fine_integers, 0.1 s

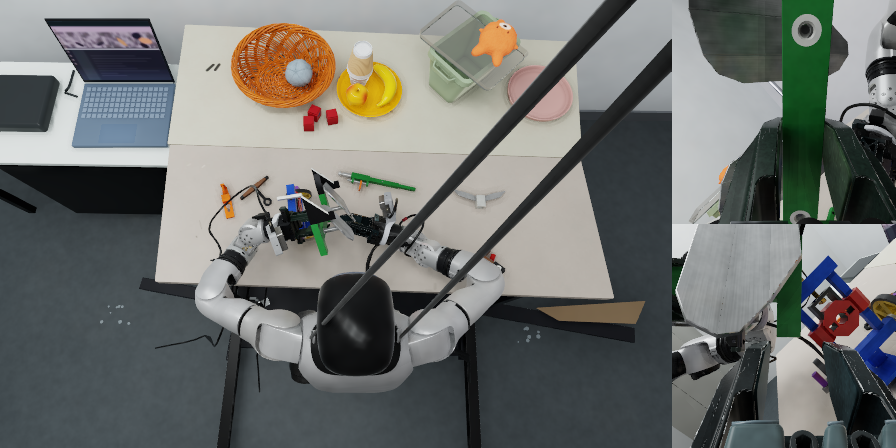R 269 17 129, 22 97 11, 70 -8 -71, 31. L 241 64 211, 4 -93 36, -70 -28 -66, 20. Camera -37 39 1046, 31 0 -95, 1 -100 1
26930,1745,12880,-14583,-4134,-8045,3108,24102,6359,21060,6050,-13732,20377,1998

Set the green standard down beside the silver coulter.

27184,1964,13911,-14356,-4224,-7926,3172,24192,6363,21245,6028,-13735,20417,0
